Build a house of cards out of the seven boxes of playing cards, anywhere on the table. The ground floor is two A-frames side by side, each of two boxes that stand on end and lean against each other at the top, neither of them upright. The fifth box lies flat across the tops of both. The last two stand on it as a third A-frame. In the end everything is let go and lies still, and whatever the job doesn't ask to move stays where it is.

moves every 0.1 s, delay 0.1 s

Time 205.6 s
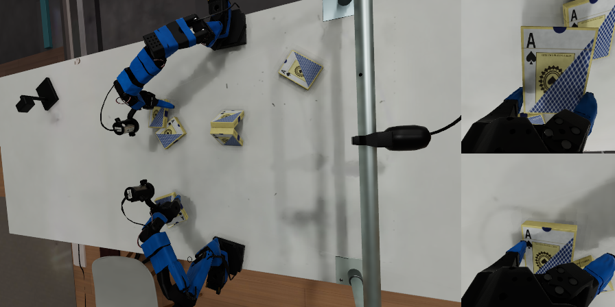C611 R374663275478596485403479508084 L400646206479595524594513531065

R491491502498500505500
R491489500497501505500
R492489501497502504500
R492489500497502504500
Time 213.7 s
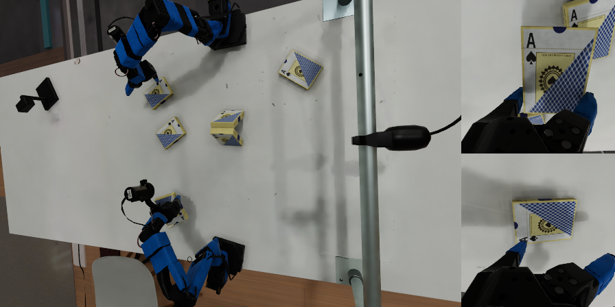C611 R379656288479597490586523545085 L400646206479595524594513531065

R507502493482545500500
R507503493480544499500
R509504494479544498500
R509504494477544497500
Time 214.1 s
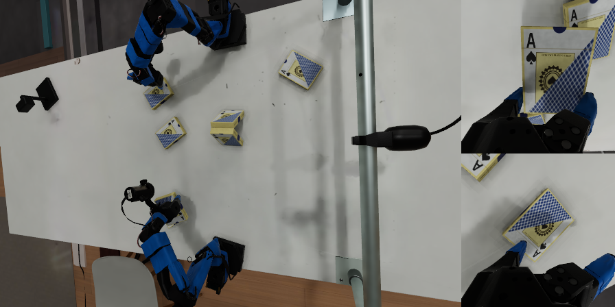C611 R379657286469593482592525471085 L400646206479595524594513531065

R509503494478539496500
R509504494479534495500
R507503494484524497500
R506502496490514498500
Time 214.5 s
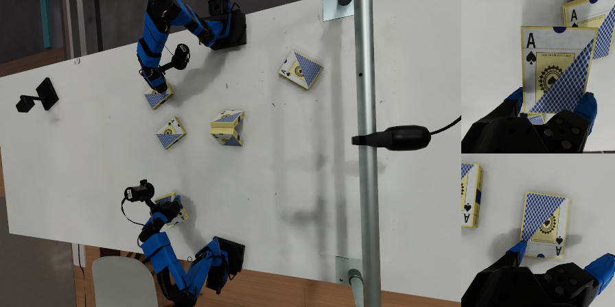C611 R381659284461588474561503421085 L400646206479595524594513531065

R503500497495506499500
R502499498
R501499498
R501499498
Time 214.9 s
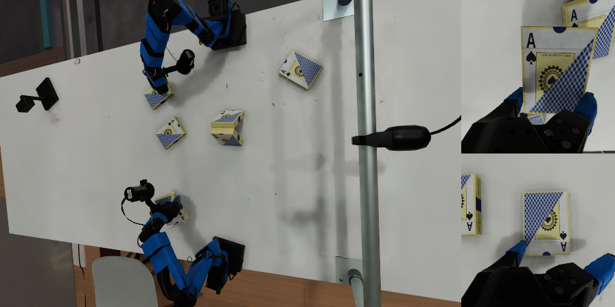C611 R382659284460587472553497415085 L400646206479595524594513531065

R501499498
R501499498
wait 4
R501498498
R502496496500499500500
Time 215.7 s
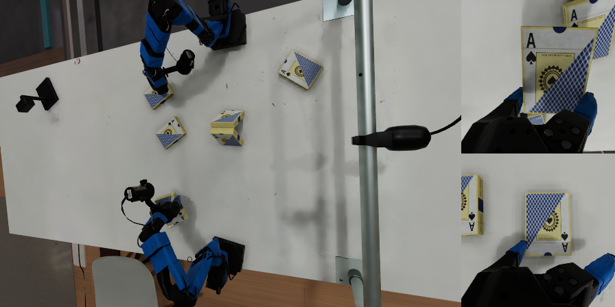C611 R382659283460587472553497415085 L400646206479595524594513531065

R502497494500498500500
R503499493500498499500
R501502494
R500504497
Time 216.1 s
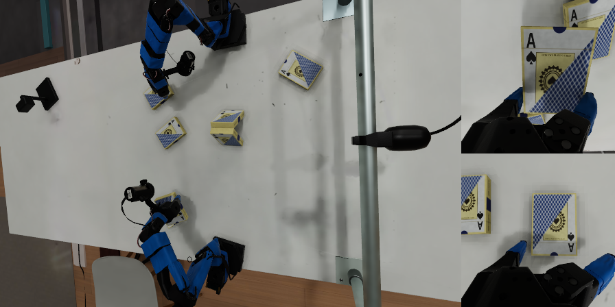C611 R383658281461587470555496417085 L400646206479595524594513531065

R500503499
R500502499
hold
hold
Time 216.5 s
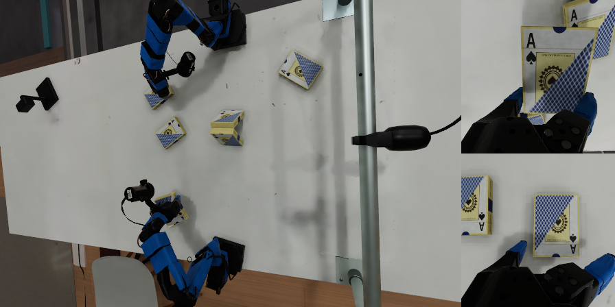C611 R383658281461587470555496417085 L400646206479595524594513531065

hold
hold
hold
hold
hold
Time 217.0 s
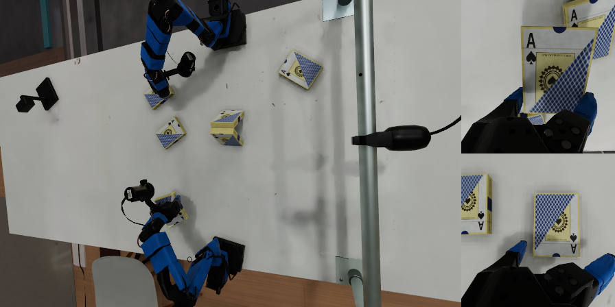C611 R383659281461587470555496417085 L400646206479595524594513531065

hold
R500502500
R500503500
R501508501
R501511501
R501513503
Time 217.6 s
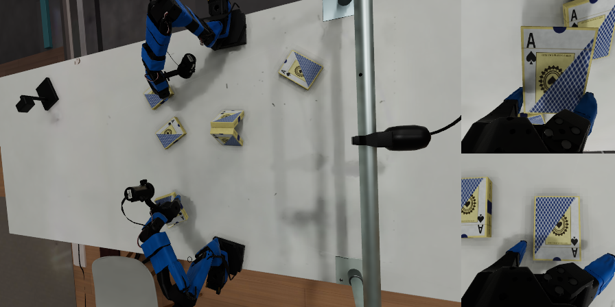C611 R382660280460586469555496417085 L400646206479595524594513531065

R500512505501502499500
R500511507501503499500
R500509507501503499500
R500507507
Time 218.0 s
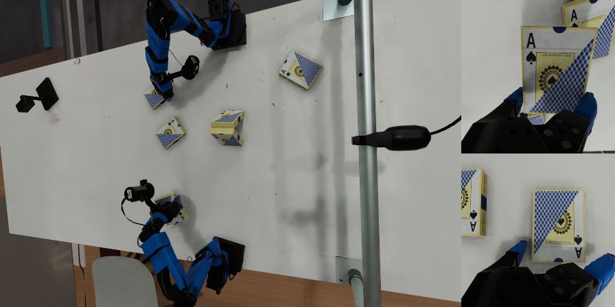C611 R383664280460586469555496417085 L400646206479595524594513531065

R500506506
R502507506
R502507506
R502506506
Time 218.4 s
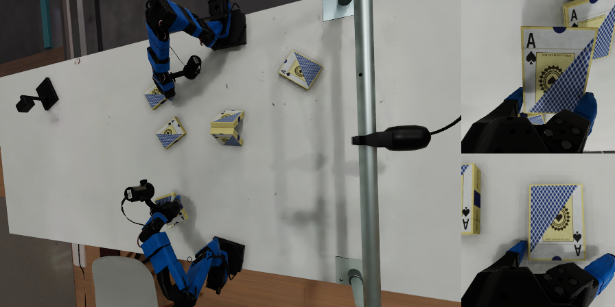C611 R382666281459586469554496416085 L400646206479595524594513531065

R504507506
R504507506
R504506506502501497500
R504506506502501497460
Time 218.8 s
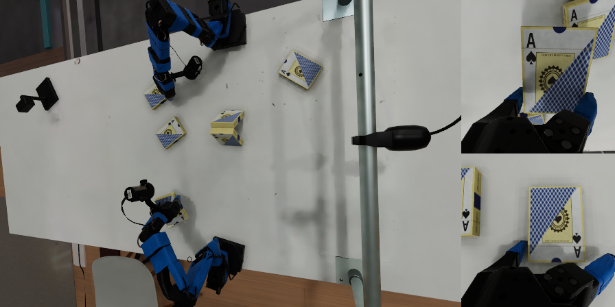C611 R382665281457584468554496416085 L400646206479595524594513531065

R504506506502501497460
R504506506502501497460
R505507505502501497460
R505507505503501496460
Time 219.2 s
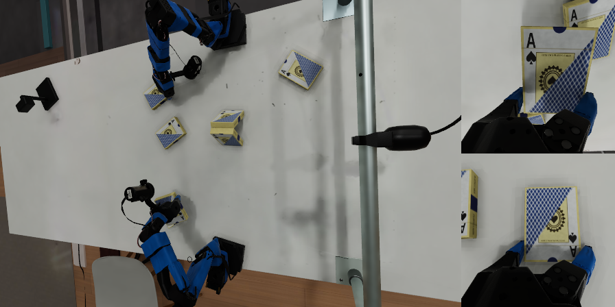C611 R381665282456584468553496415066 L400646206479595524594513531065

R505506504502500497460
R504505504
R503504503
R503504502
